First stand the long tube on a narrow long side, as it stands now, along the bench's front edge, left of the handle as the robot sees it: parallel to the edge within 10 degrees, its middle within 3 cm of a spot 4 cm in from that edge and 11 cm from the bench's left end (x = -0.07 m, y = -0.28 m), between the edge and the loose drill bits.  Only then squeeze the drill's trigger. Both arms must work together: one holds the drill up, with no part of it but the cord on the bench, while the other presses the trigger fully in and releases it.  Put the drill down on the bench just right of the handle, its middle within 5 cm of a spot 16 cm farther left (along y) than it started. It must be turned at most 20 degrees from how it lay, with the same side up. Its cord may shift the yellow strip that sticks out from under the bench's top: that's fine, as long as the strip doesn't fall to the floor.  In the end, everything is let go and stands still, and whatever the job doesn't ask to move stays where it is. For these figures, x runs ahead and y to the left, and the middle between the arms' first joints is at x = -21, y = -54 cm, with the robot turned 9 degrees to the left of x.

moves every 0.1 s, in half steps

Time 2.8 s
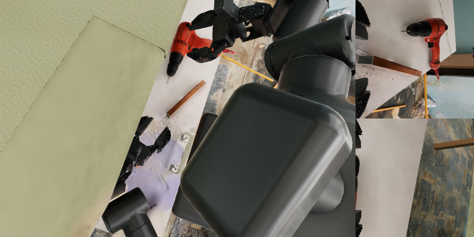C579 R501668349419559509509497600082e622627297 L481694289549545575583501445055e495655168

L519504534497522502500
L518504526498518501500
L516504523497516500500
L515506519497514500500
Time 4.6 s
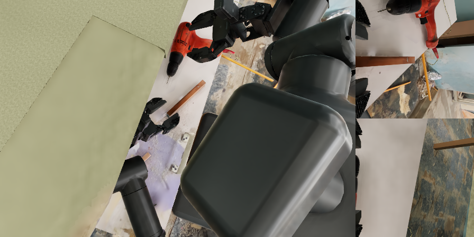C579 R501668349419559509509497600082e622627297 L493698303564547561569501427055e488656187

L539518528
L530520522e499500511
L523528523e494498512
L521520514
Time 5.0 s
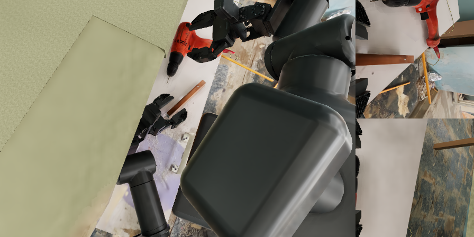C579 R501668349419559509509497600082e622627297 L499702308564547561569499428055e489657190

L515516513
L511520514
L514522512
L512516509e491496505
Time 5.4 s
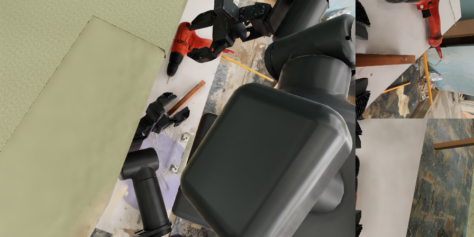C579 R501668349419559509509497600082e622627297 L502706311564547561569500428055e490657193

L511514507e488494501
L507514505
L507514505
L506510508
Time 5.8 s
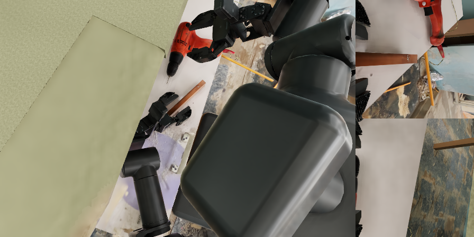C579 R501668349419559509509497600082e622627297 L503708312564547561569499428055e488657194

L506510508
L504508505e487494500
Le486494495
hold
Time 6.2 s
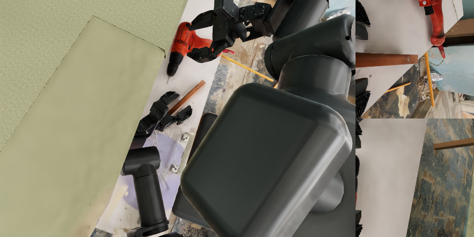C579 R501668349419559509509497600082e622627297 L504709313564547561569500428055e487656195

hold
hold
hold
R500500500500500500493 L500500500500498500460
R500500500500500500493 L500500500500498500460
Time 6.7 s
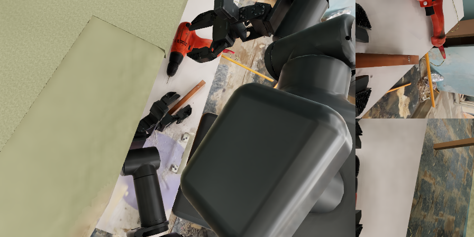C579 R501668349419559509509497600081e622627297 L504710313564547561569500428038e487656194

R500500500500500500494 L502498499500500500462
L500498500500500500480
L499502498500500500490
L499502498500500500491
L499502498500500500491
hold
L499482496502500499490
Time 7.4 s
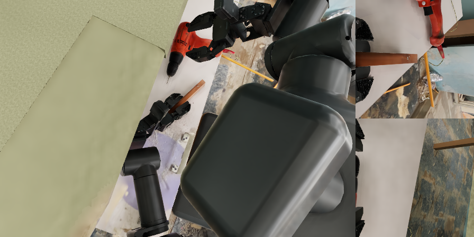C579 R501668349419559509509497600076e622627297 L504709312564547561569500428018e487656194

L498460494503500495490
Re514474522 L499436488508500494490
Re519464528 L496424482509500493490
R504504502 L497430480509500493490
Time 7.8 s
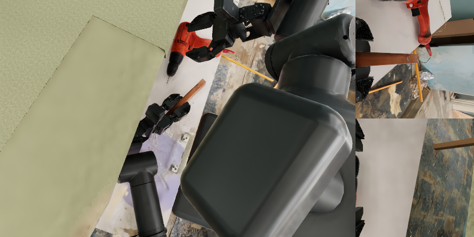C579 R501668349419559509508496600076e624624300 L503700309566542562569499428018e486656189

L492450463508496494490
Re515466526 L488466443508492497490
Re520456535 L485476433505488496490
R506504501 L495482461503494498490
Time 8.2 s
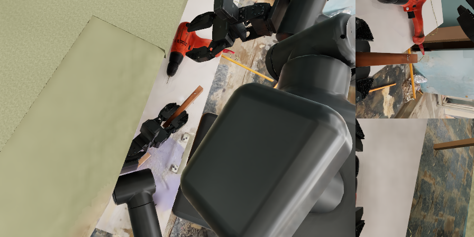C579 R501668349420559509508496600076e626620303 L500692298563538568573499432018e488654174

L494490459504494499490
Re513466526 L490492445504492499490
Re515460532 L484500428503490498490
L492496458504494499490
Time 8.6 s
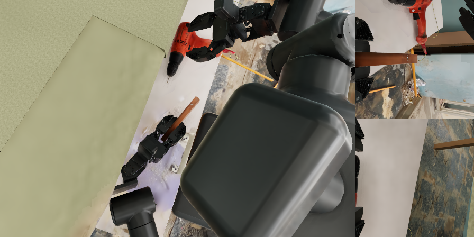C579 R502668349420559509508496600076e627616306 L498692288560536571576500436018e491652164

L492496458504494499490
L490492445504494499490
Re508468527 L484500428502490499490
Re508464529 L491496456503494498490
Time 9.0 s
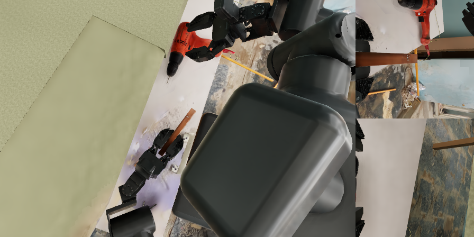C579 R501667349419558509509497600076e628614308 L495693277556535575580500440018e493648153

L494496457503494498490
L490496445504492499490
L484502428504492499490
Re503476520 L493498455504494499490
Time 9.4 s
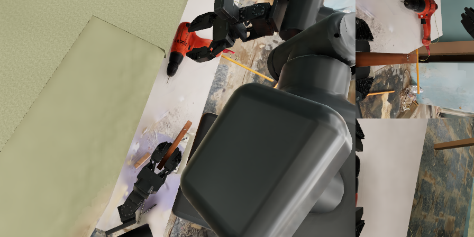C579 R502668349419559509509497600076e628611309 L493693265553533578583501444018e496642144

R506506508503502500500e505470516 L490500455502492499490
R515516513 L490496445503492498490
R520522515503504498500 L484500431503492498490
R512514509 L491500456502494499490
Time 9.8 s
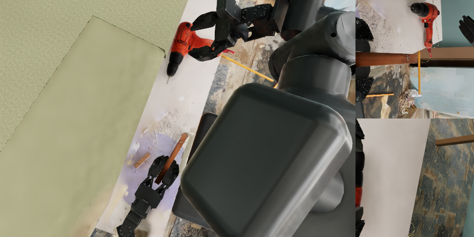C579 R504670352420559511510494599076e629608310 L491693254549531581585501448018e498636137

R514516512504502499500 L490500455502494499490
R520522520507504499500e505476503 L490494445504492499490
R527530522504504499500e507474502 L483504430503490498490
R520520512 L493502455502494499490
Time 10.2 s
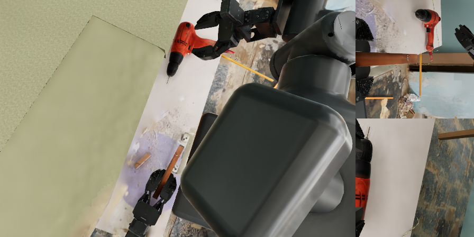C579 R507674355420559516512490599076e630605309 L488694243545529584588501453018e500630132

R518520514503504498500 L490502455502494499490
R520522520506504498500 L487496444504492499490
R526528523506504498500 L484504428503490498490
R518520514 L493500455502494499490e514486489
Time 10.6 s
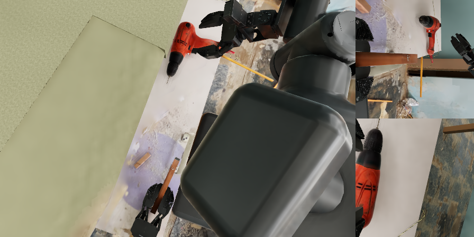C579 R512679360422559520514486598076e630605308 L485695231541528587591500458018e501624128

R517520512503504500500e502486506 L491500456502494499490
R521522517506504501500e502486506 L487496444504492499490
R530530522506504498500 L484504428503490498490
R520520515 L490502455502494499490
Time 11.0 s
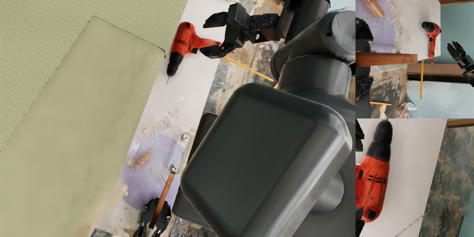C579 R516683363423559523516482597076e630604308 L483695219536526589593500462018e503622126

R518520516504504499500 L491508456500492500490
R520522520507504499500 L487508444503490500490
R523524523507506499500 L487514434502490499490
R515516516e500492510 L490508462500494500490
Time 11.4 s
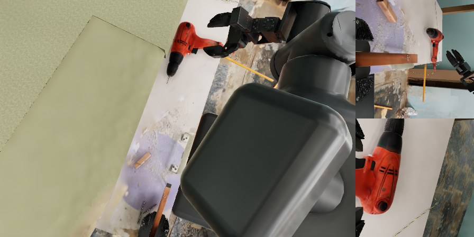C579 R520687367424559528518477596076e630605307 L480697208531526591595499468018e504620125

R515516516503504500500e500492513 L493514475492498503490
R521520517504504499500 L493516478487500505490
R522522518506504498500 L493518478485500507490
R515516516 L496512485488500504490
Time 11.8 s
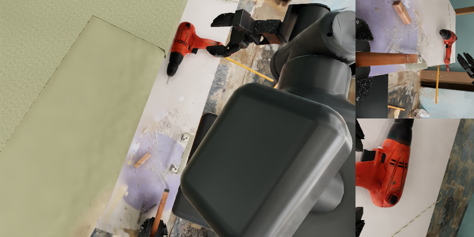C579 R524691370425558532520474595076e630605308 L479701203529536589595500469018e502617124

R509508511 L501506494
R506508508503502500500 L502504499497500502490
R505506506 L502504499
R506506508e500492513 L502502499498500501490
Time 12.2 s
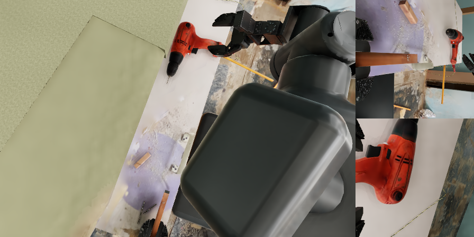C579 R526693372426558533521473594076e630606308 L479703202529539587595500469018e502615123

R506504508503502500500e501492514 L500502500496500501490
R507506505 L500502500
R507506502 L498502501498502501490
R507506505503502500500 L500504500
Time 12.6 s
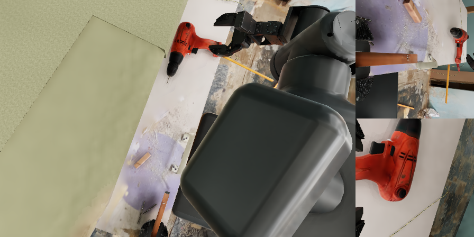C579 R527694373426558534521472593076e630605309 L479704201529542586595499468018e501614123

R504504505 L497500502500500503490
L498498504
L501496504
R498496501 L501496504
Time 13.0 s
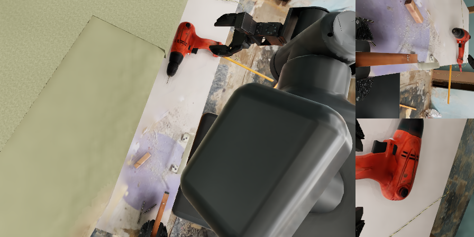C579 R528695373426558535522471593076e630606309 L478704201529543586595500468018e501614123

R498496501 L501496504
L501496504
L500498503
hold
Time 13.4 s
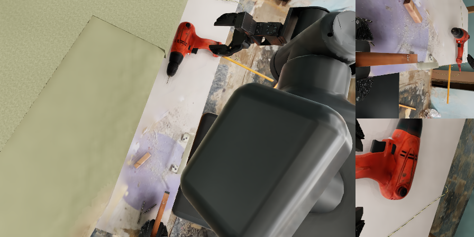C579 R527694374426558535522471593076e630606309 L479704201529542586595500468018e501614123

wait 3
R488514501 L500506500497500500490
R475528504500498500500 L500514500
R470542503 L500518500496500501490
R477544503500496500500 L500520500494500502490
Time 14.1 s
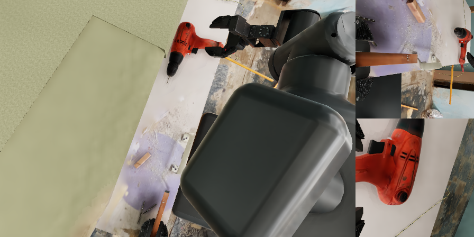C579 R523700374426557535521471593076e628611312 L479707201529544585595500468018e501615123

R486532501 L500512500
R491526502 L501510502
R493526501 L500512500497500500490
R494526499 L500512497
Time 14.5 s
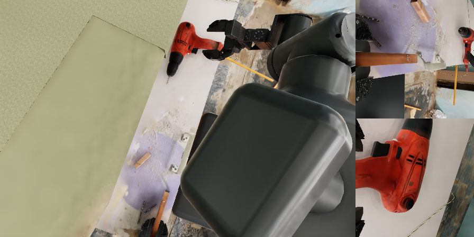C579 R522706374426558534520471594076e626615314 L478708201528546584595500468018e502616123

R496516501 L502508499496500501490
R497512500 L502506499
R498512501 L504502499
R498512501 L504502499
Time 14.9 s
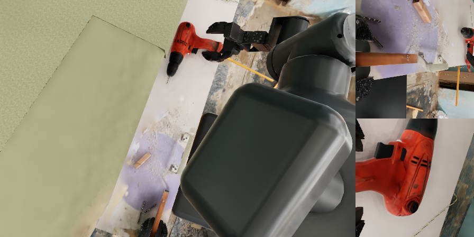C579 R522709374426558534520471594076e625617315 L478709202528547584595500468018e501616123

R498510501 L504502499
R497510500 L503504498
R497510500
R497508500
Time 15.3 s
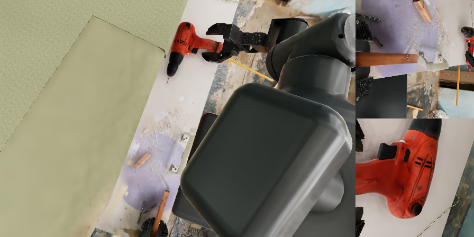C579 R522711374426558534520471594076e624618315 L478709201528547584595500468018e501616123

R498504501
hold
hold
hold
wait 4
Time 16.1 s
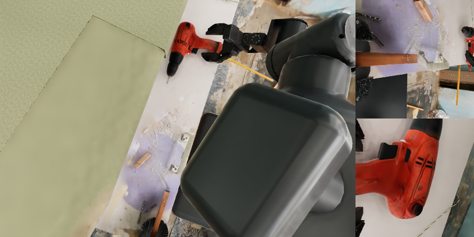C579 R522711375426558534520471594076e624619315 L479709201528547584595500468018e502616123

R499500498500500500460 L500498500500500500520
R499500498500500500460 L500498500500500500520
R500500500500500500460 L500500500500500500516
R506506501500502500460 L498500501500500500507
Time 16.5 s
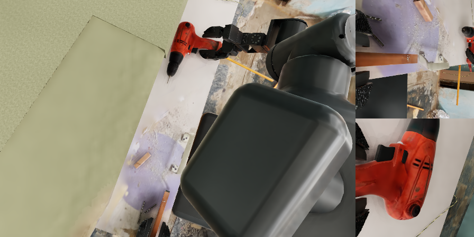C579 R521710374425557533520471594054e624619315 L479709201528547584595500468035e501616123

R506506501500502500460 L498500501
R506506501500502497460 L500498500
R506506501500500497460
R506506501
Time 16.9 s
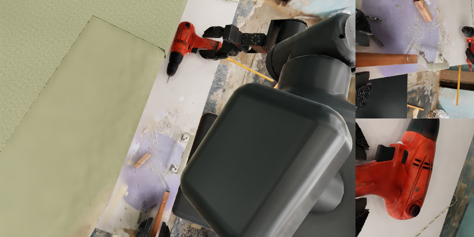C579 R521710374425557534520471594054e624619315 L478709201528547583595500468037e502616123

R506506501 L501486502509500498500
R506506501 L501474502515500496500
R506488501 L497458500524498491500
R506472501 L497442500531498491500
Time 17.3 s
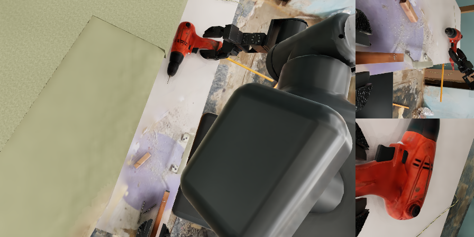C579 R521710374425557534520471594054e624619315 L479704201530537588595499468037e503618124

R502456499 L496440508534498491500
R489442496 L500442516534500488500
R480446488502500506490 L502458542521498501500
R476454479502500509490 L504476563507496512500
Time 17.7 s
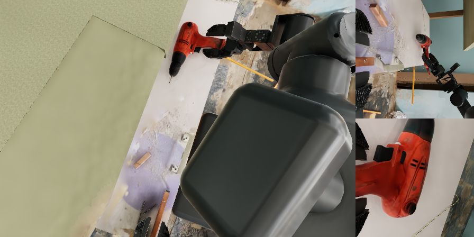C579 R524705372428560534520471594054e627613313 L479692208529517594595503470037e505624126

R467452478503498510490 L512478567501500517500
R464460470503498510490 L512486567498500517500
R462468464505498509490 L513490569497500515500
R461474460503498510490 L513492571497500515500
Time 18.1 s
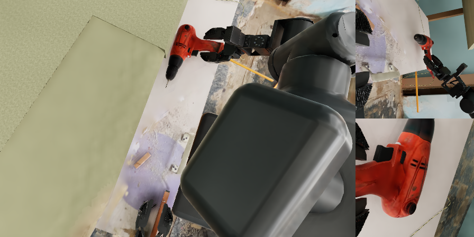C579 R520702366426558534520471593054e628612311 L481690222526521594595514471037e505621125

R466474473502498509490 L509494547499500511500e509502498
R464474470503500510490 L509494547501502514500e512512503
R459474464504500512490 L507498561502500522500
R455476456501498512490 L508492565503502523500
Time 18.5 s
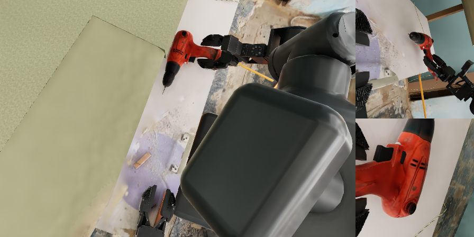C579 R517702359425557535521471593054e628613308 L483690233524525594592525470037e507623126

R452472451501498512490 L505494565504504528500
R448472444503500513490 L506496569504504535500
R444472435504498515490 L507494573505506539500
R445472436503498513490 L506494572505506539500
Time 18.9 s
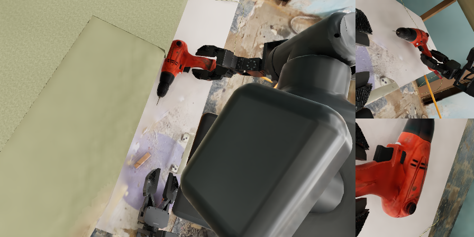C579 R512702350424554535521470593054e627615306 L485690245522528594584544467037e509629128

R451472447501500514490 L502494574507506538500
R454470455501500514490 L505494575507506538500
R464470477501500512490e496506511 L505494575507504538500
R471470492502500509490e498500520 L508496575507506538500
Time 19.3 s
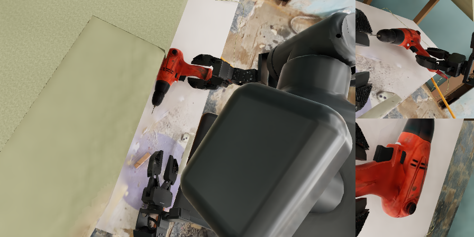C579 R508702341423553535523470593054e626618305 L487690261517530594564569466037e513639136

R478470502503500508490 L508496575507506538500
R479472499502498509490 L508494575507506538500
R478470502502498509490 L510494574506506536500
R478470502502500509490 L508494575506506536500
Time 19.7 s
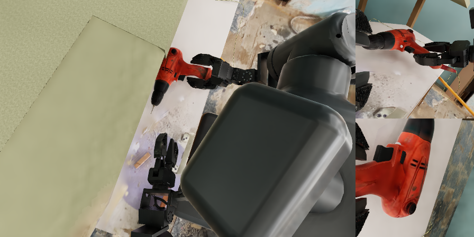C579 R507702341422552536522470593054e626618306 L489690274514531594545583466037e515646143

R484478502501500507490 L508494575507506538500
R491486502 L508494575507506538500
R496494501 L510496574507506538500
L510496574507506538500
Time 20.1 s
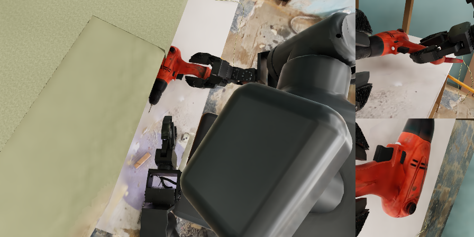C579 R505699341421550536523470593054e626618306 L491690291509530595515594469037e516654154

L510502574505504532500
L510506574503504526500
L507506558502504519500
L505510552502502509500
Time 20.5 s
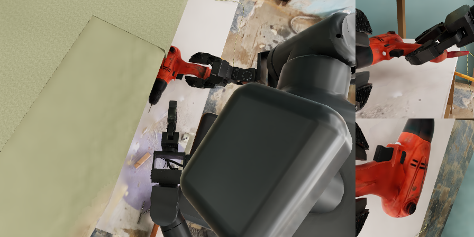C579 R505699341421549536523471593054e626618306 L492691304506529595499596471037e516658164

Re500498510 L503516549
Re500498510 L506514546
L503512536
L502510529
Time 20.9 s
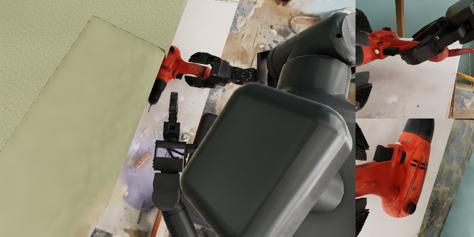C579 R505699341420549536523470593054e626618307 L493693311506529595499596471037e515661171

L501506517
L500504516
L500506516
L500506516
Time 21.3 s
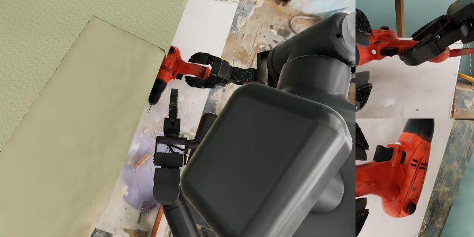C579 R505699341420549536523471593054e626618307 L494694315506529595499596471037e515662175

L500506513
L500504510
L500502510e484500502
L500504510e483498501
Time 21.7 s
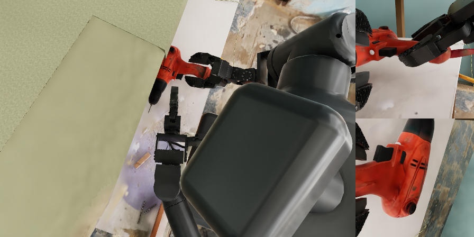C579 R505699341421549536523471593054e626617308 L494695317506529596499596471037e514662177

L501506507
L501506504
hold
hold
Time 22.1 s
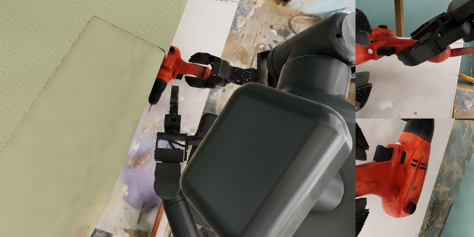C579 R505699341421549536523471593054e626617308 L494696318506529595499596471037e513662177

hold
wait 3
L502500506500500500463
L503500510499500498463
L504500512499500498472
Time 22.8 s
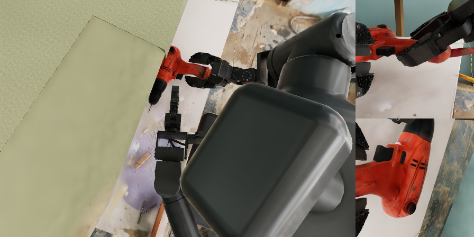C579 R505699341421549536523471593054e626617308 L494696320506529595499596471004e513662178

L504502512499500498491
L504504512e485500507
L503502510e481498505
L506502511499502498500
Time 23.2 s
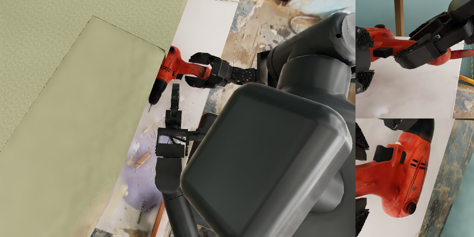C579 R505699341421549536523471593054e626617308 L495696322506530595500595470000e511662180

L507504512
L506502511
L506502511499502498500
L504502512
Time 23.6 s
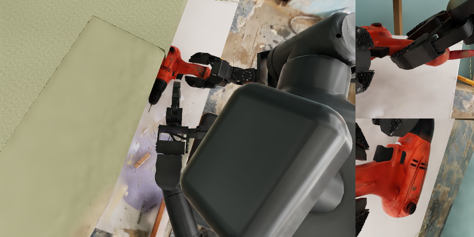C579 R505699341421549536523471593054e626617308 L496696324507530595500595469000e510662182

L504500512e482498506
L507500512e481498505
L506504511
L505502509
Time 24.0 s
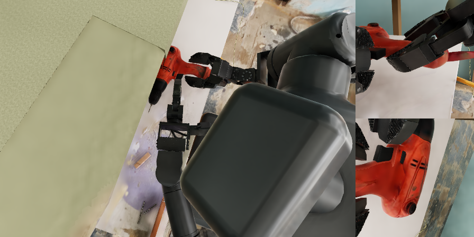C579 R505699341421549536523471593054e626617308 L497697327508531595501595469000e508662184

L506500511
L505500513
L504500512e485498507
L504500512e482498506
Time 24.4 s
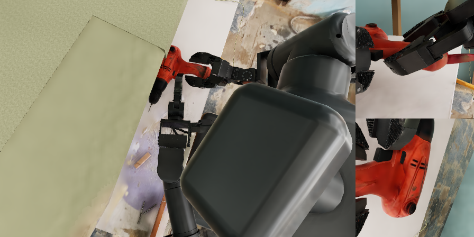C579 R505699341421549536524470592054e626617308 L498696329508530595501595469000e507662186

L505500513
L504502512
L500500500
R496498495 L500500500
